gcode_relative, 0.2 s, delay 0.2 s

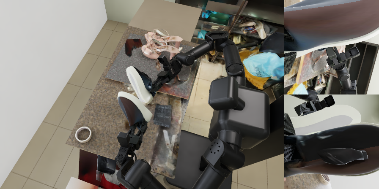R 438 -51 173, 38 93 -1, 71 -30 -64, 14. L 424 150 184, -2 -98 -21, -97 -3 22, 22. Camera 297 515 1101, 17 -49 -86, -94 -33 0

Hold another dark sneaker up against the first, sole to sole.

T1 G91 G1 X-10.5 Y-3.4 Z0.0 A-0.9 B-2.9 C2.4 S0.0
T2 G91 G1 X1.8 Y-5.1 Z0.4 A1.2 B-2.4 C-3.1 S0.0
